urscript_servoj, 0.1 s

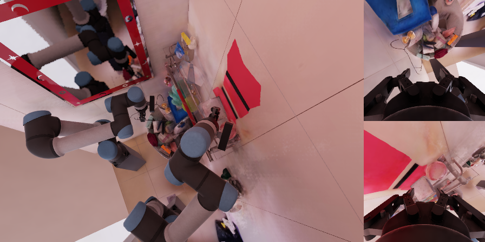R joints -169 -88 41 -76 -91 72, 463 -81 745, 55 9 -83, -72 -45 -53, 64. L joints -205 -116 116 -88 -90 17, 326 300 313, -2 1 -100, -67 -74 0, 85. Camera 214 -149 1527, 19 20 -96, 72 -69 0
servoj([-2.9568, -1.5435, 0.7101, -1.3315, -1.5807, 1.2631]) # right
rq_move(63) # right
servoj([-3.5772, -2.0307, 2.0291, -1.5444, -1.5693, 0.2984]) # left
rq_move(0) # left

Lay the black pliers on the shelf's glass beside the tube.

servoj([-2.9448, -1.5636, 0.7506, -1.3610, -1.5861, 1.2533]) # right
rq_move(64) # right
